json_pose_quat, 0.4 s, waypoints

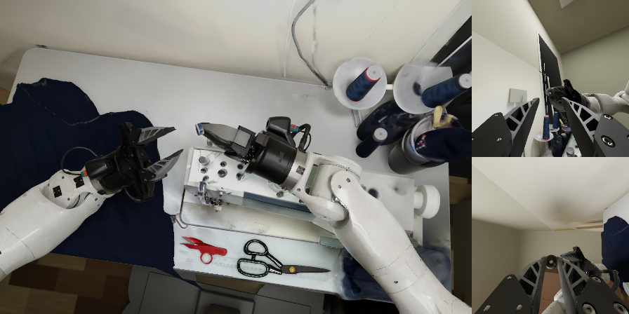R 385 58 359, 25 94 21, 4 21 -98, 18. L 367 114 332, 33 -80 51, -89 -45 -13, 39. Camera 164 -26 985, 28 4 -96, 14 -99 0
{"right": {"position": [0.385, 0.058, 0.359], "rotation": [0.772, -0.622, 0.084, -0.096], "gripper": 0.018}, "left": {"position": [0.367, 0.114, 0.332], "rotation": [0.429, 0.389, -0.306, 0.756], "gripper": 0.039}}

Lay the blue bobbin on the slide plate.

{"right": {"position": [0.382, 0.062, 0.359], "rotation": [0.777, -0.616, 0.095, -0.087], "gripper": 0.006}, "left": {"position": [0.383, 0.080, 0.353], "rotation": [0.428, 0.389, -0.304, 0.757], "gripper": 0.040}}
